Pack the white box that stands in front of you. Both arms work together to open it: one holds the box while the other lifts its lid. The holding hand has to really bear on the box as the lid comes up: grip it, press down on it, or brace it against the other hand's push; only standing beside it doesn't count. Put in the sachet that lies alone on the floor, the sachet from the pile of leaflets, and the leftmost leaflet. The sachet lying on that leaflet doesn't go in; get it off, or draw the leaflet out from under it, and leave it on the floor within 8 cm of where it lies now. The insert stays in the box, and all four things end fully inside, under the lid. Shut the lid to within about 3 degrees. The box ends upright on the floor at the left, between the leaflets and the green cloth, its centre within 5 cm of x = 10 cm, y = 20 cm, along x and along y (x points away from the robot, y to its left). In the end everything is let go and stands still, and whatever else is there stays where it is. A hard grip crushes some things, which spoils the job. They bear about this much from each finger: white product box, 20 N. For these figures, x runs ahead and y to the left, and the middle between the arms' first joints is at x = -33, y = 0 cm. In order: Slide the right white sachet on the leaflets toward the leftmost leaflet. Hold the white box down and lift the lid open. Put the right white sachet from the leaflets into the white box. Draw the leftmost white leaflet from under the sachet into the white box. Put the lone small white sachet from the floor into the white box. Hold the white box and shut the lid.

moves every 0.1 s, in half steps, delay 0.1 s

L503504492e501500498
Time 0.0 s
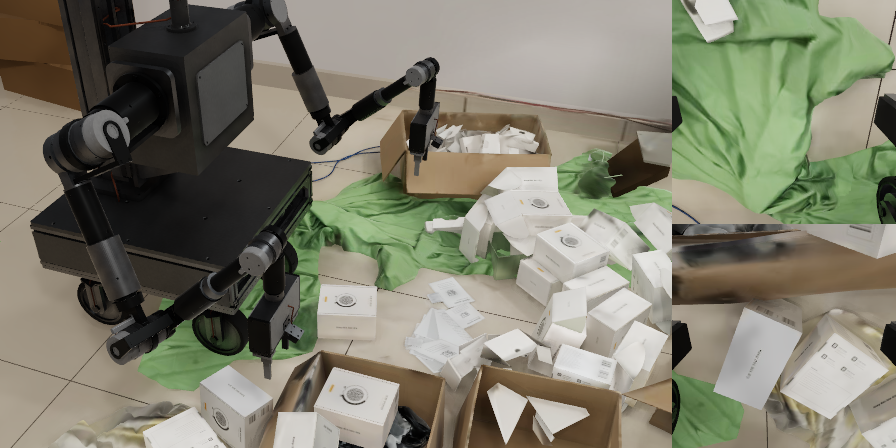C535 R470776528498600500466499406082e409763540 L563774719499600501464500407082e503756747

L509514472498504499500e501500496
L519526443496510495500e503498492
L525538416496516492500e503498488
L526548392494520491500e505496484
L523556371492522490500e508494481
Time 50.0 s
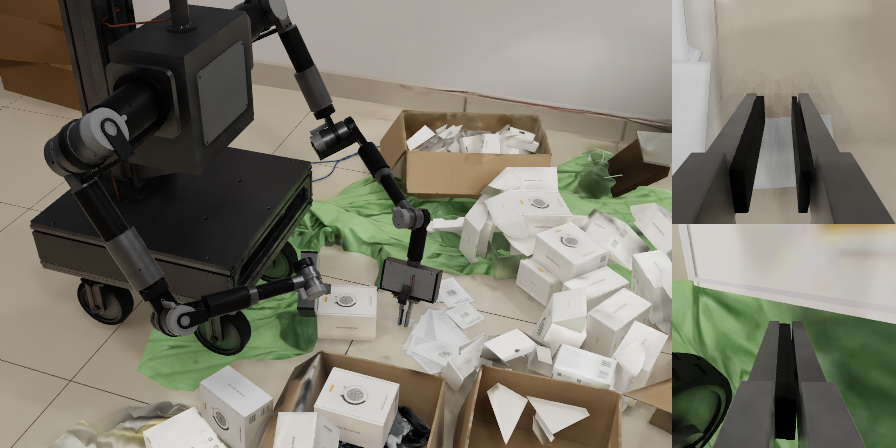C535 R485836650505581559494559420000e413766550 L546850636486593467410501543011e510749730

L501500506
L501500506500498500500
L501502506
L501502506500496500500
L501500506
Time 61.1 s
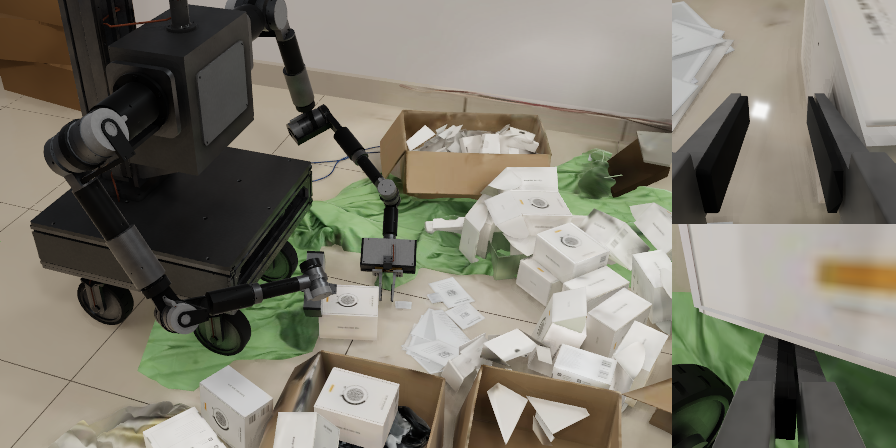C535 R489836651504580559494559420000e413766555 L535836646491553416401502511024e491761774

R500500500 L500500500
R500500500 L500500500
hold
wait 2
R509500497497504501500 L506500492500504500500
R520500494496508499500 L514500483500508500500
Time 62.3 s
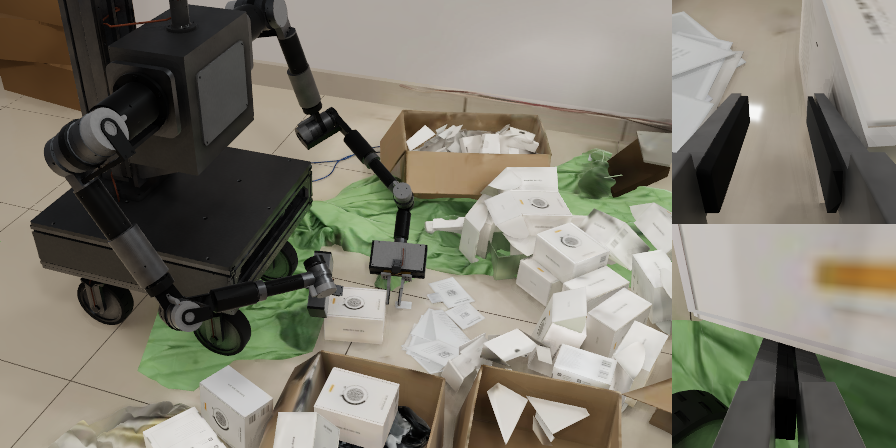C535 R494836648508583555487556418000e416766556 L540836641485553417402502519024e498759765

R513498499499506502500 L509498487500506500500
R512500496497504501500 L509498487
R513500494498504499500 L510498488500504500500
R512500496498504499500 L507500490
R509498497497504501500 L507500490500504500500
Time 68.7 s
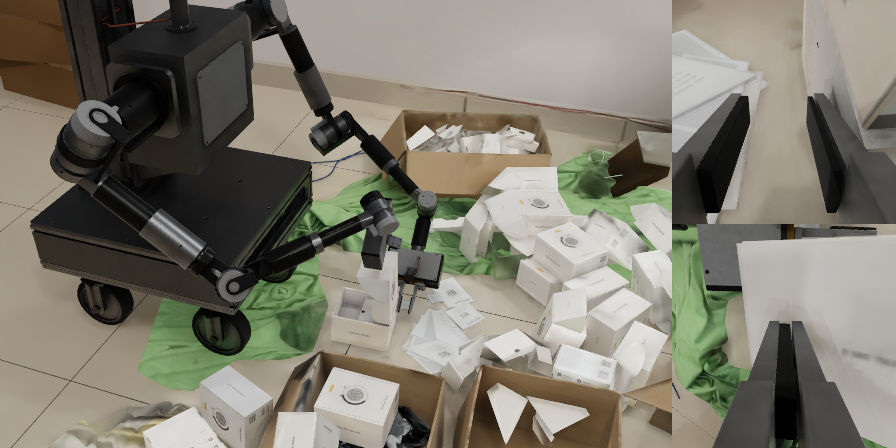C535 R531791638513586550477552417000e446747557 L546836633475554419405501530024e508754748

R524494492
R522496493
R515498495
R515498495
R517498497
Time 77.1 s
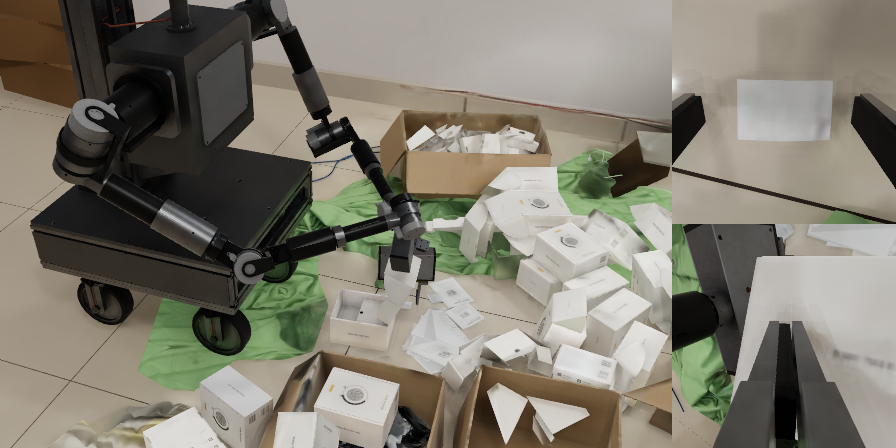C535 R547790633514586549477551417000e455740563 L549848657500600492400501507062e507754739

L497506501
L499506502e484510492
L500504500e484510492
L497504498500502500500
L497504501
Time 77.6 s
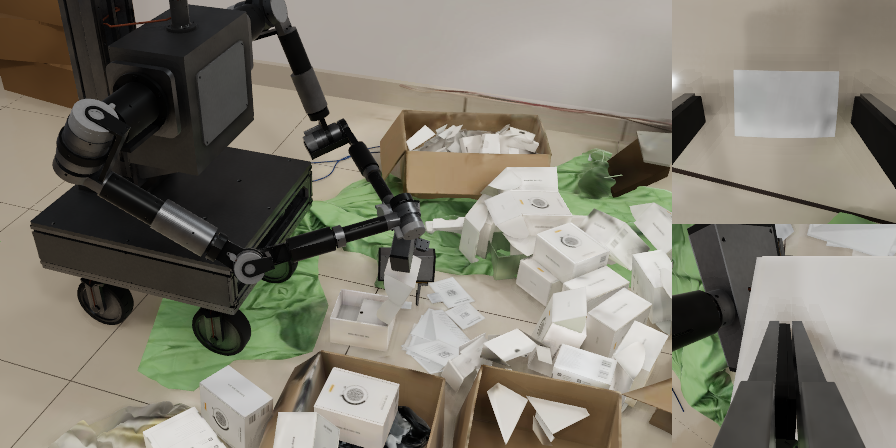C535 R547790633514586549477551417000e455740563 L549849658501600493400501507062e505755738

L499506502
L499506502
L499504502
L500504500
hold
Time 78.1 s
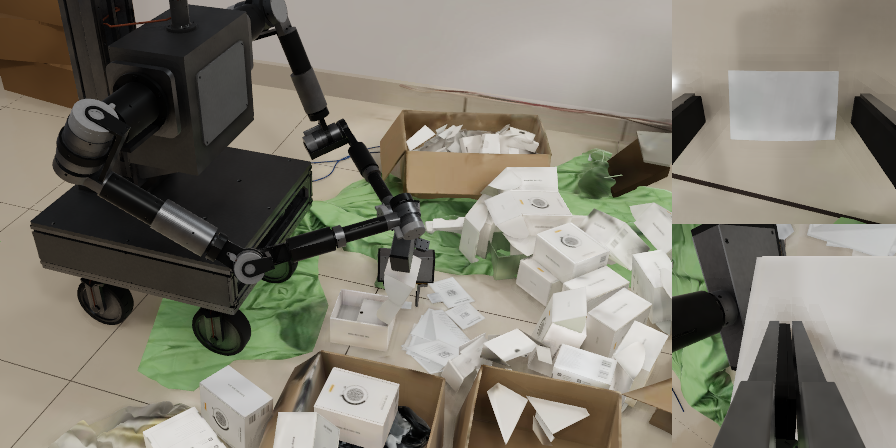C535 R547790633514586549477551417000e455740563 L549850658501600493400501507062e505755738

hold
hold
hold
hold
L498502499
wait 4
L500500500500500500495
L500502500500500500495
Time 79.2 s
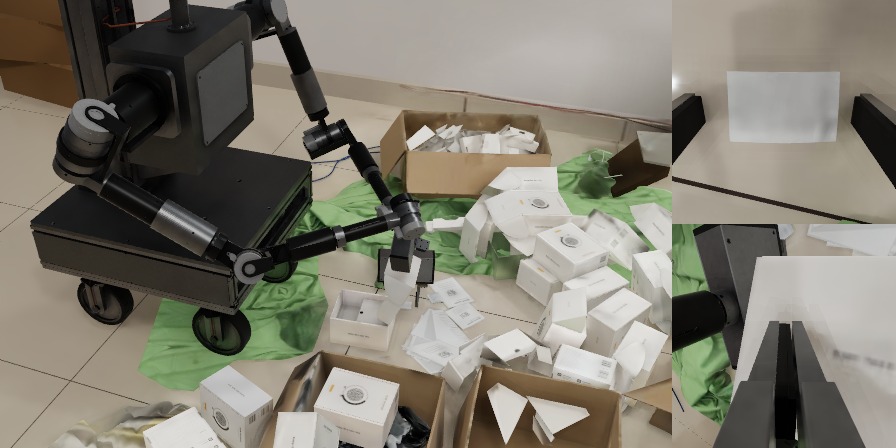C535 R547790633514586549477551417000e455740563 L549851658501600493400501508061e505755738

L500502500500500500492
L500500500500500500495
L503500499500500500492
L502500501500500500495
L502500501500498500492
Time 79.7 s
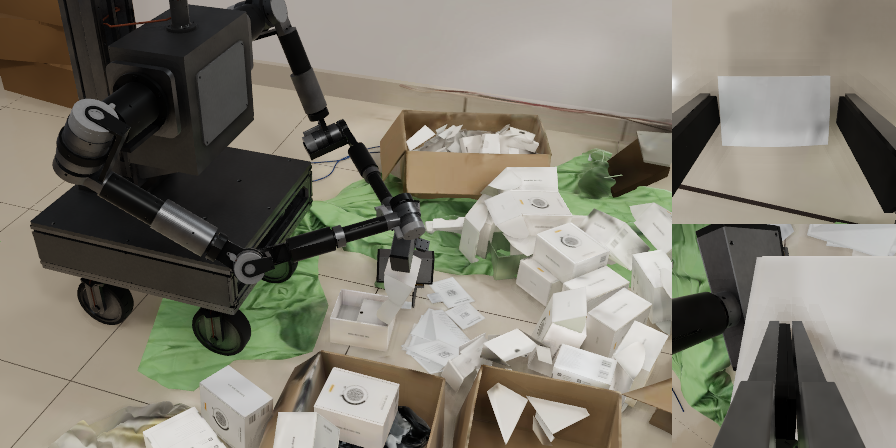C535 R547790633514586549477551417000e455740563 L549851657500600493400501509048e505755738

L502500501500498500495
L500498500500500500492
L500500500500500500495
L500500500500500500492
L500500500500500500495
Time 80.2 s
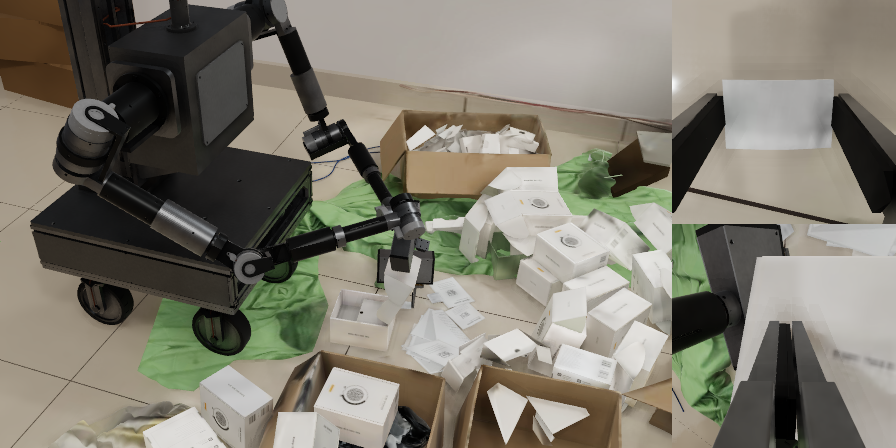C535 R547790633514586549477551417000e455740563 L549851657500600493400501508044e505755737

L500500500500500500495
L500500500500500500495
L500500500500500500506
L493470503
L490440508
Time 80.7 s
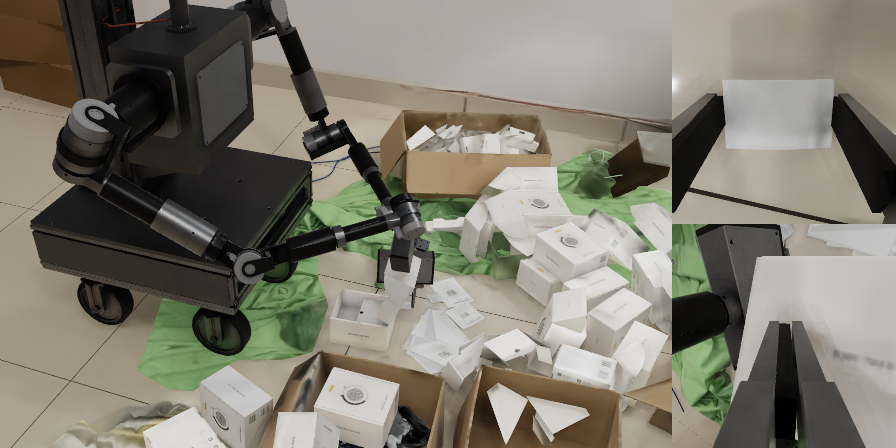C535 R547790633514586549477551417000e455740563 L548848658500600493400500508044e504755739

L473426511
L460420514
L458436509491486499500
L463450505486474500500
L462454504484472502500
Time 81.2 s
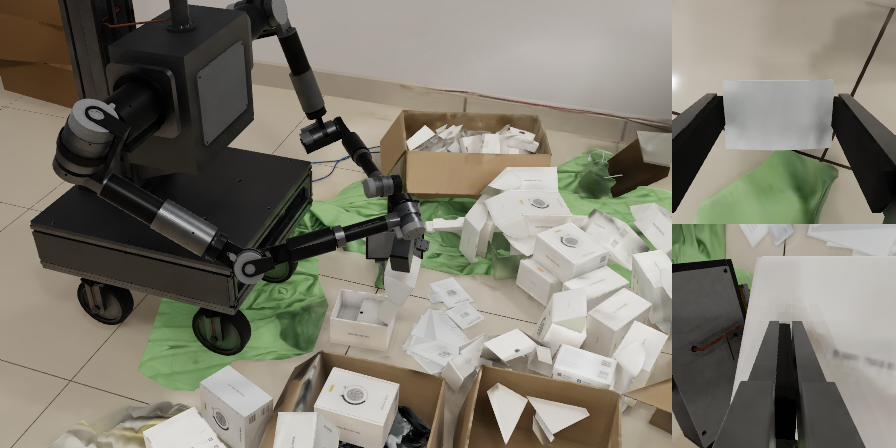C535 R547790633514586549477551417000e455740563 L539830660501599488400501498044e500759749

L461454501483470501500e443530532
L460456500483472501500e439530527
L458454494484472502500
L461454486484472502500
L463454480483472501500
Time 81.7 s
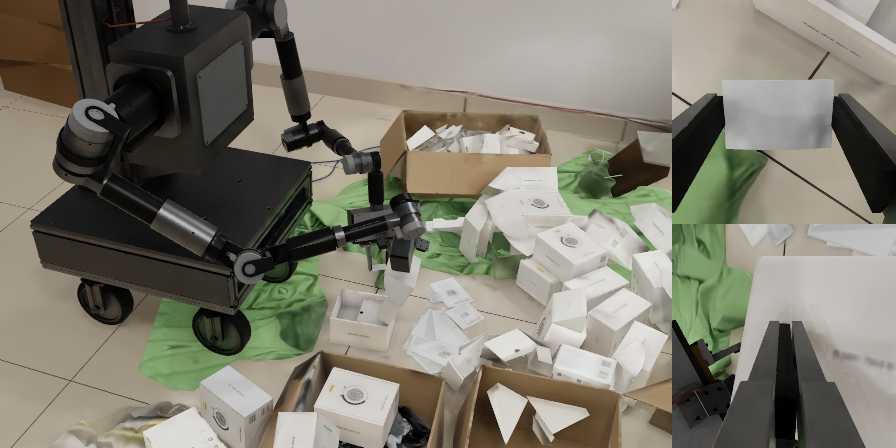C535 R547790633514586549477551417000e455740563 L530818660506597475404499472044e487765756

L467456474483472501500
L472456467483472501500
L483476479492484502500
L493496496
hold
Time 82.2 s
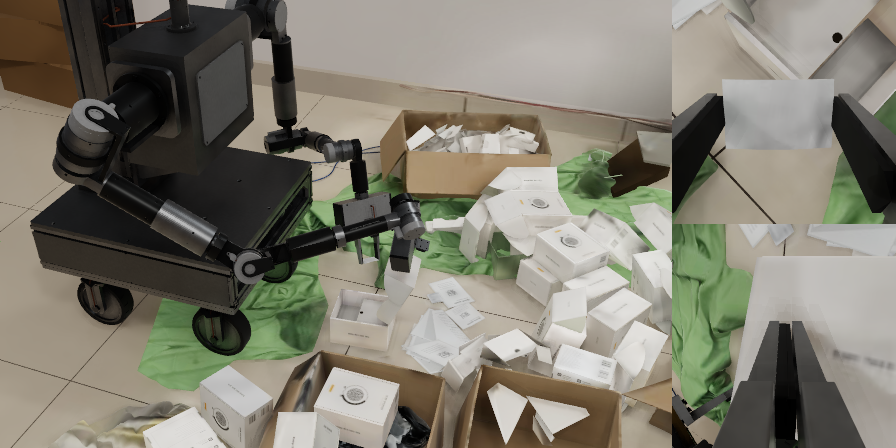C535 R547790633514586549477551417000e455740563 L524808654512593465412493453044e477769754

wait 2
L499512483498498499500e508498498
L498542441496494499500e534490492
L497574410493492500500e561482483
L500596413496490499500e572476478
L506592437497490501500e566474479
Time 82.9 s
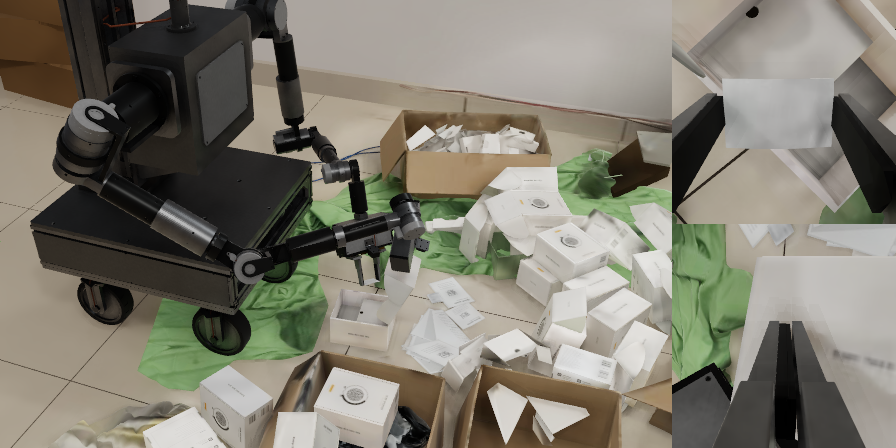C535 R547790633514586549477551417000e455740563 L524820639514591461415491448044e484767752

L508562467498494499500e545482486
L504522491e517492497
L502504501
hold
hold
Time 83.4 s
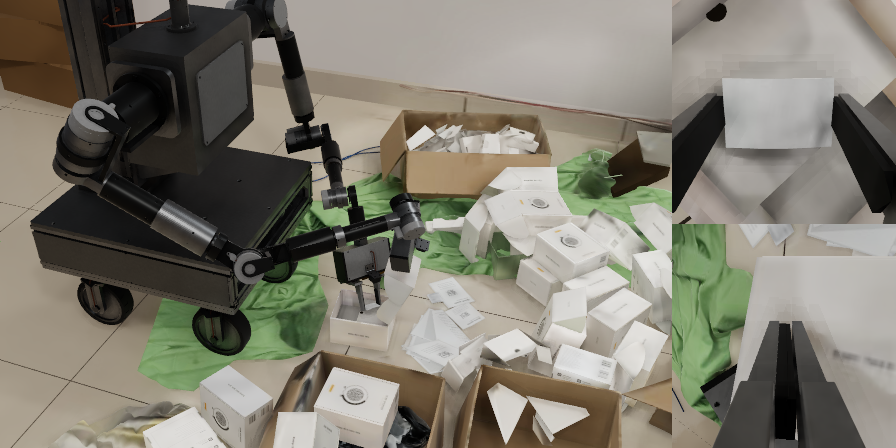C535 R547790633514586549477551417000e455740563 L524831633515591461417490445044e492763749

hold
L500500500500500500514
L500500500500500500512
hold
hold
hold
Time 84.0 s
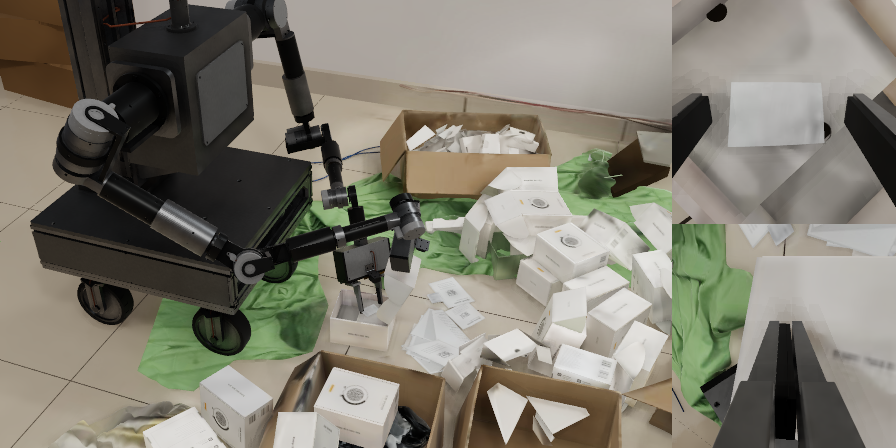C535 R547790633514586549477551417000e455740563 L524831633515591461417490445056e491764751

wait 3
L492478516
L485458531
L487446549500502500494e461516534
L492440567502502501494e454518541
L499446574504502501500
L505450575507508500500
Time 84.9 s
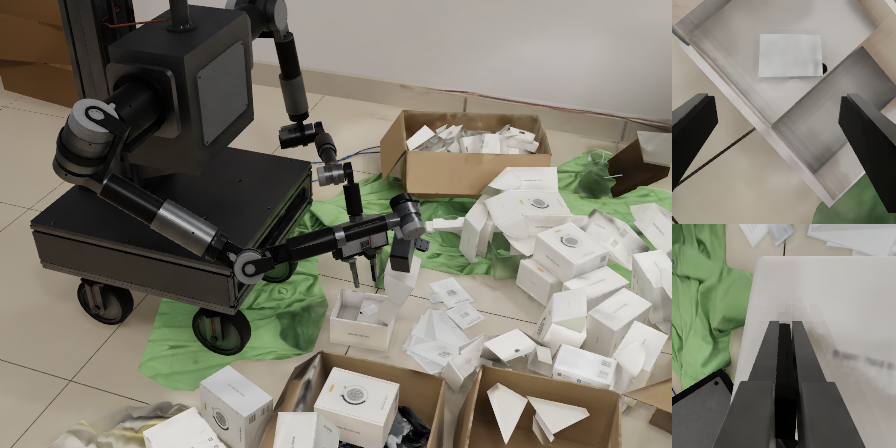C535 R547790633514586549477551417000e455740563 L521818645515591462416491446051e487765758

L511450577509510501500
L514450576508510498500e504492538
L513472542504506498500e489502517
L502494508
hold
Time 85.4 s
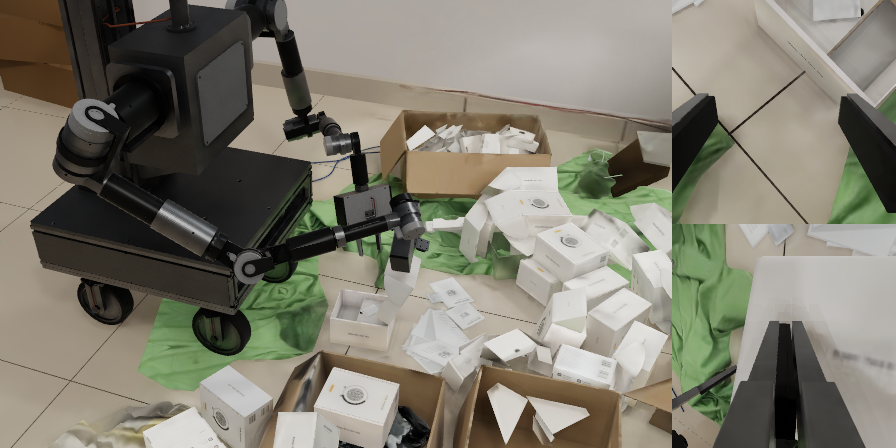C535 R547790633514586549477551417000e455740563 L525807662513593467413495451051e490763768

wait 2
L506506499e502500497
L524518499504502498500e511496491
L549534499508506498500e524492485
L570544499509510497500e534486477
L593552501511510495500e543482475
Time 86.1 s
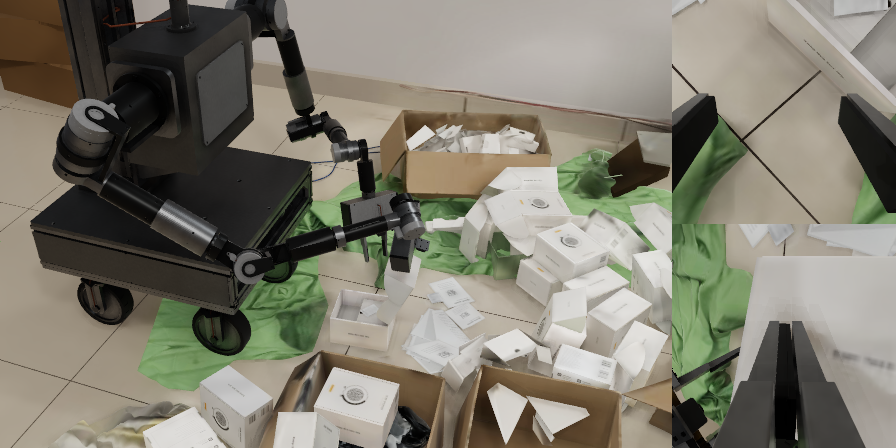C535 R547790633514586549477551417000e455740563 L531813661513595470411497454051e493761765

L605556507511508498500e549478470
L619554516513508499500e554474466
L627550519510508499500e555468464
L627546526506506502500e554466466
L623536531504502501500e553464468
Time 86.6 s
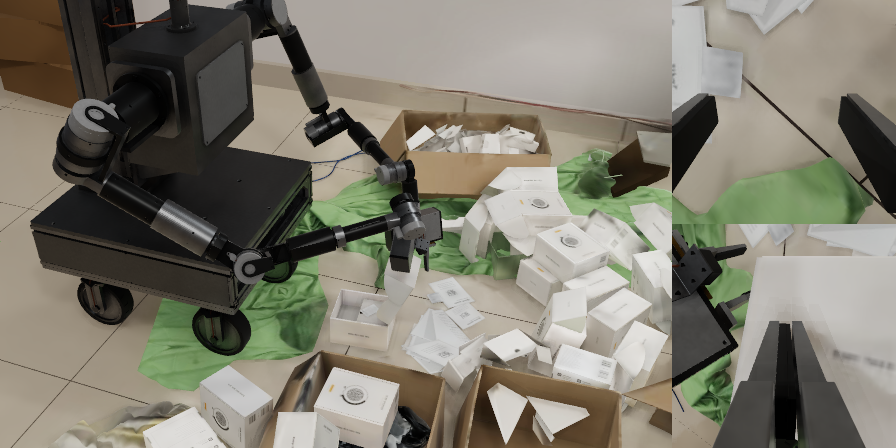C535 R547790633514586549477551417000e455740563 L561828665511597478407502463051e506755757

L615526533503500502500e550462468
L601520533e545462468
L586514530e538466475
L567508525499500502500e530472479
L549504520e523478484
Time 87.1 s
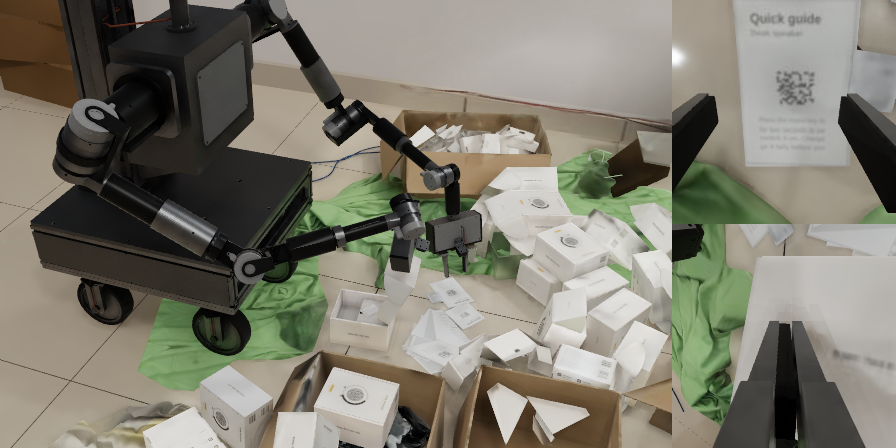C535 R547790633514586549477551417000e455740563 L588835674509598480407502464051e518746750

L528502512e513486492
L509500504e504496498
hold
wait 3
L499526494e497502486
L494572484500496500500e491504458
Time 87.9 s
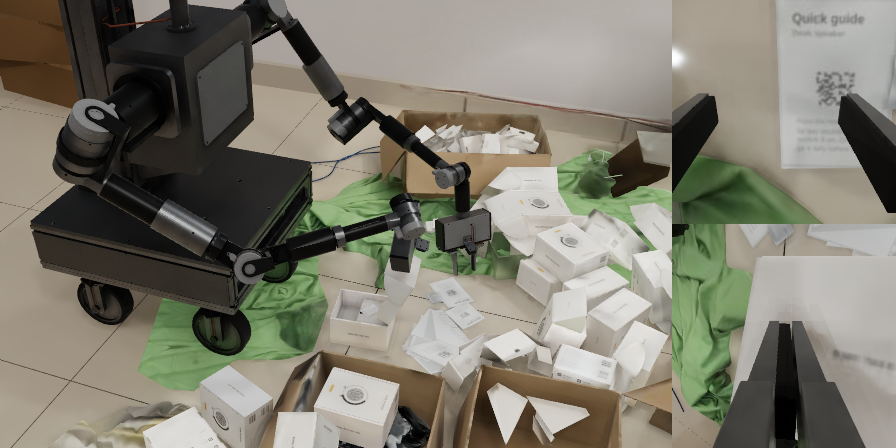C535 R547790633514586549477551417000e455740563 L594837675509597479407501464051e520743746

L488578485500494500500e491504456
L488536492e494502480
L496506499
L500500500
hold
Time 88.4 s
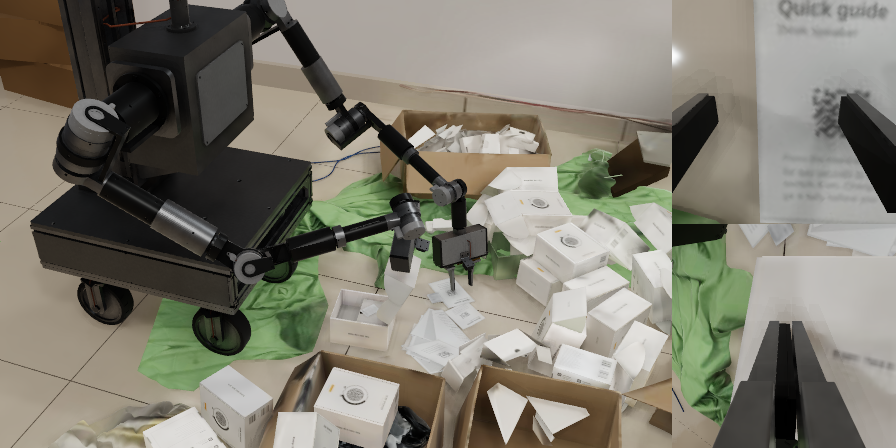C535 R547790633514586549477551417000e455740563 L592847673510597479408501461051e519744741

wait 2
L500504500
L500506500
L499506502
L500504500
L500504500
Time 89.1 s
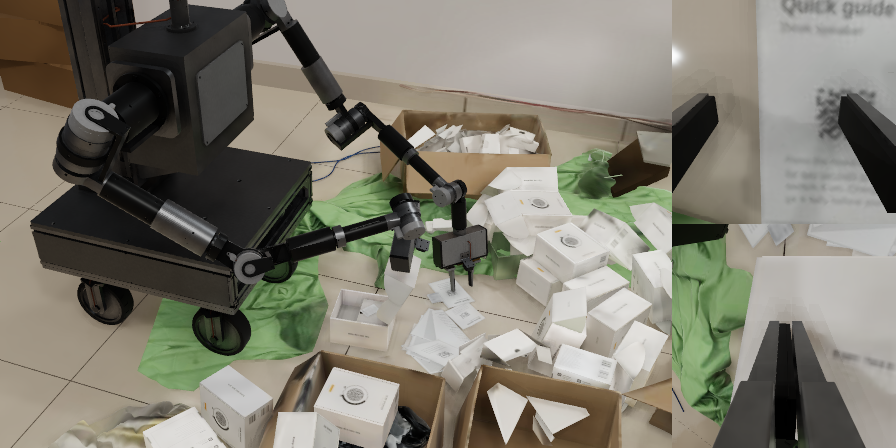C535 R547790633514586549477551417000e455740563 L592848673510597479408501461051e519744741

L500504500
L498506499
L498506499
hold
L500504500
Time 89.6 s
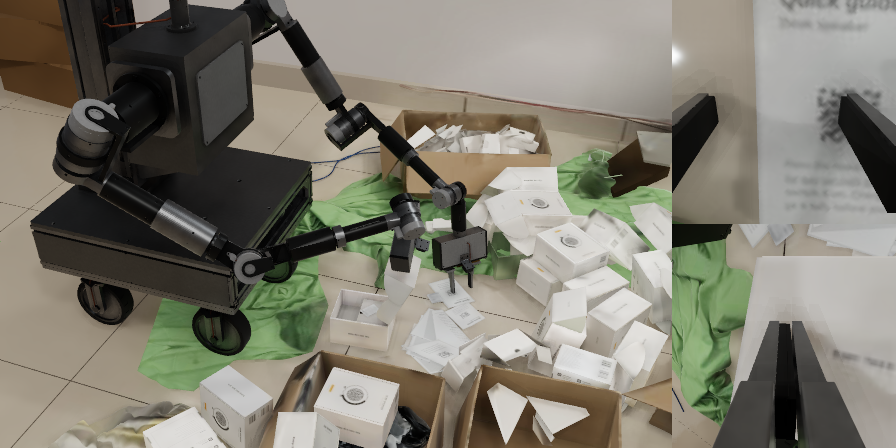C535 R547790633514586549477551417000e455740563 L592850673510597480408501461051e519743740

L500504500
L500504500
hold
hold
hold
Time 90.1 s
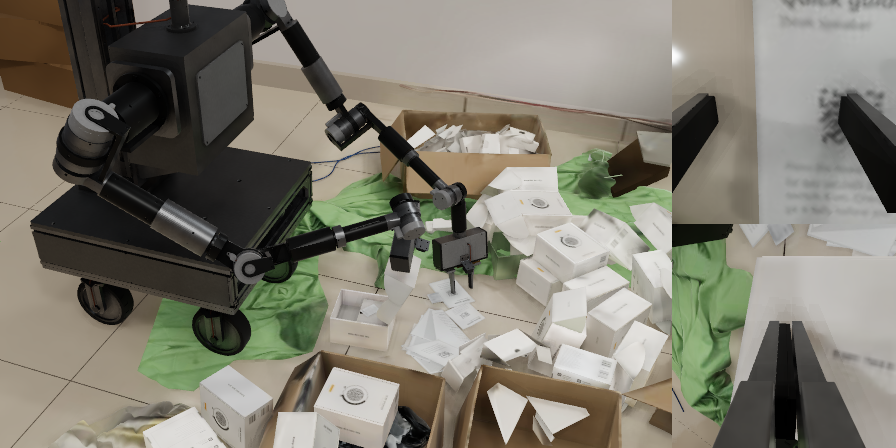C535 R547790633514586549477551417000e455740563 L592850673510597479408501461051e519743739

hold
hold
L500502500
L500504500
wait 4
L500500500500500500460
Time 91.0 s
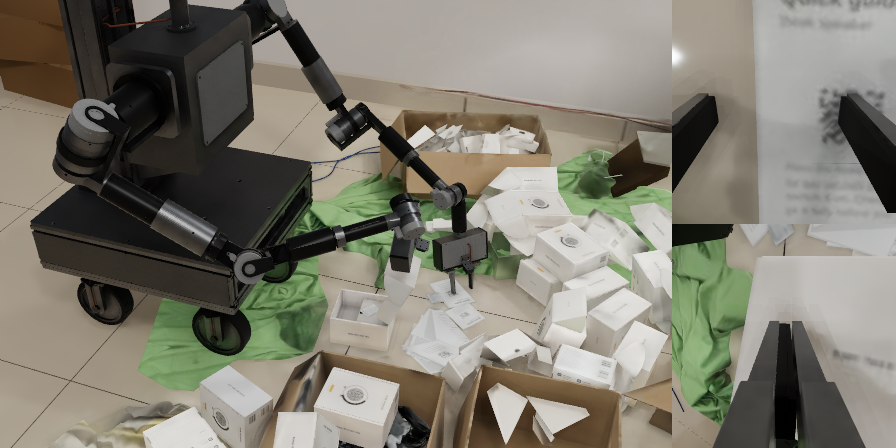C535 R547790633514586549477551417000e455740563 L593850673510597479408501461051e519743739

L500500500500500500460
L502502501500500500476
L500502500500500500486
L500500500500500500492
L500500500500500500492
